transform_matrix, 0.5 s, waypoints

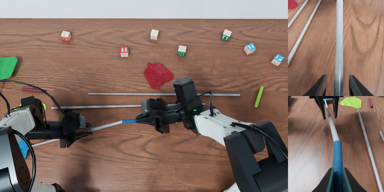R 264 13 114, -3 92 -40, 100 5 4, 12. L 239 185 82, 17 -81 -56, -98 -20 0, 27. Camera 3 -16 893, 41 2 -91, 1 -100 -2
right matrix: -0.055 0.998 -0.027 0.264 0.398 0.047 0.916 0.013 0.916 0.039 -0.400 0.114; gripper: 0.012
left matrix: 0.113 -0.979 0.171 0.239 -0.550 -0.204 -0.810 0.185 0.828 -0.003 -0.561 0.082; gripper: 0.027

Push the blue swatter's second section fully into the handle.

right matrix: -0.054 0.998 -0.026 0.264 0.399 0.046 0.916 0.013 0.915 0.039 -0.401 0.114; gripper: 0.007
left matrix: 0.117 -0.979 0.167 0.238 -0.550 -0.204 -0.810 0.184 0.827 0.003 -0.562 0.082; gripper: 0.021
